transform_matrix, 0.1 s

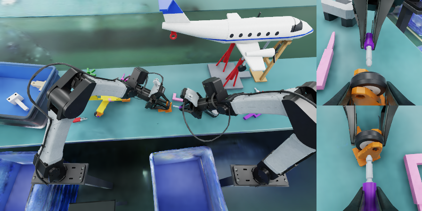R 285 -109 38, 20 73 -66, 96 -26 0, 12. L 306 -34 34, -29 -89 -35, -96 26 13, 35. Camera -85 -3 714, 49 1 -87, 1 -100 -1
right matrix: 0.171 0.964 0.202 0.285 0.633 -0.265 0.727 -0.109 0.755 0.003 -0.656 0.038; gripper: 0.012
left matrix: 0.024 -0.957 -0.288 0.306 -0.371 0.259 -0.892 -0.034 0.928 0.129 -0.349 0.034; gripper: 0.035

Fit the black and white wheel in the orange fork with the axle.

right matrix: 0.172 0.965 0.199 0.293 0.634 -0.263 0.728 -0.108 0.754 0.001 -0.657 0.037; gripper: 0.000
left matrix: 0.017 -0.961 -0.276 0.315 -0.363 0.251 -0.897 -0.034 0.932 0.116 -0.344 0.037; gripper: 0.024
